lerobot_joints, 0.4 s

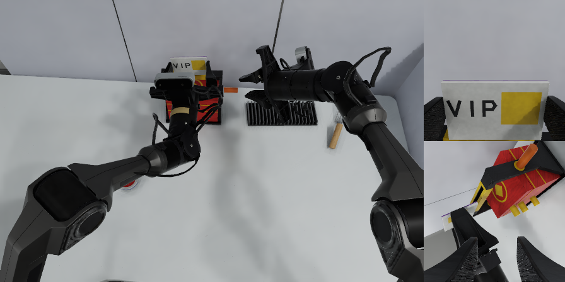R joints 10 112 -96 50 47 30, 493 -95 235, 44 67 -60, -51 -37 -78, 33. L joints -39 130 -89 -53 -52 36, 557 41 216, 100 0 -1, 0 -100 10, 83. Camera 11 -37 827, 50 2 -87, 5 -100 0
{"right_j1.pos": 10.1, "right_j2.pos": 112.4, "right_j3.pos": -95.7, "right_j4.pos": 49.6, "right_j5.pos": 47.4, "right_j6.pos": 29.7, "right_grip.pos": 33, "left_j1.pos": -38.9, "left_j2.pos": 130.3, "left_j3.pos": -88.9, "left_j4.pos": -52.5, "left_j5.pos": -51.7, "left_j6.pos": 36.0, "left_grip.pos": 83}

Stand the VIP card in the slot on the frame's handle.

{"right_j1.pos": 10.1, "right_j2.pos": 112.4, "right_j3.pos": -95.7, "right_j4.pos": 49.6, "right_j5.pos": 47.4, "right_j6.pos": 29.7, "right_grip.pos": 34, "left_j1.pos": -37.6, "left_j2.pos": 132.7, "left_j3.pos": -94.2, "left_j4.pos": -52.0, "left_j5.pos": -49.7, "left_j6.pos": 37.2, "left_grip.pos": 43}
